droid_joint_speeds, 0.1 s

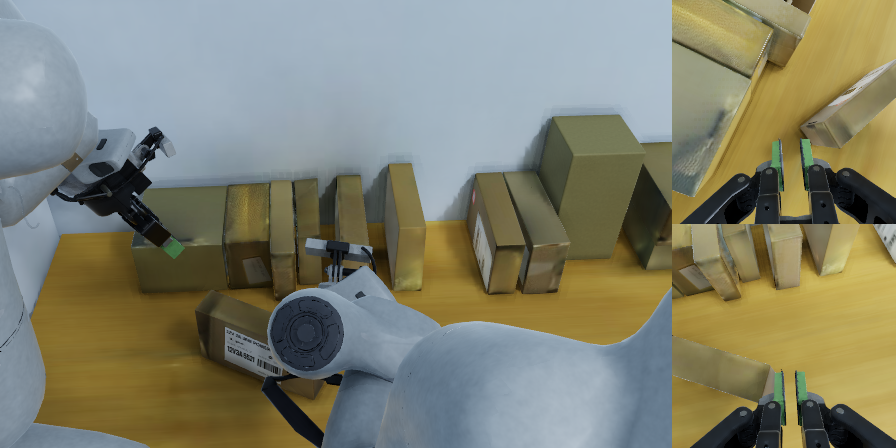R joints -22 -42 89 -159 5 167 77, 329 14 144, 66 -12 -74, -19 -98 -1, 12. L joints -12 3 19 -135 -42 126 96, 495 257 171, 3 -54 -84, -86 -45 25, 19. Camera -330 53 892, 77 -4 -64, -6 -100 0

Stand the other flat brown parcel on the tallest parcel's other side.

[-0.01, 0.40, -0.27, 0.10, -0.25, -0.07, -0.59, 0.77, -0.08, 0.13, -0.07, 0.40, 0.50, -0.08, -0.12, 0.63]
